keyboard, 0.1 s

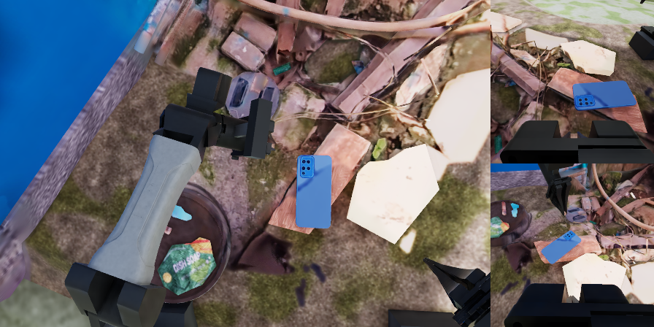R 256 498 -171, -53 68 50, 70 1 72, 0. L -6 624 29, 82 55 -16, -13 -10 -99, 10. Camera 760, -9 100 -1, 100 9 0

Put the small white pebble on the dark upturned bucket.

L> a10 r2 s13 q1 j1 x1
